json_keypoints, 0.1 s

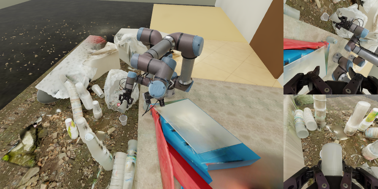R 409 390 173, 22 54 -81, 92 -39 -1, 63. L 114 585 523, -14 -65 -74, 29 -74 60, 88. Camera 192 1258 1171, 5 -72 -69, -100 -6 0
{"right": {"points": [383.1, 325.4, 270.7, 371.4, 406.2, 173.5, 447.5, 373.5, 172.5]}, "left": {"points": [131.0, 663.2, 611.9, 130.0, 544.6, 555.1, 98.8, 624.7, 490.4]}}

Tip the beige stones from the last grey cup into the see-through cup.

{"right": {"points": [368.3, 344.7, 263.6, 373.2, 412.9, 162.7, 412.6, 396.0, 162.3]}, "left": {"points": [131.0, 663.2, 611.8, 130.0, 544.6, 555.0, 98.8, 624.7, 490.3]}}
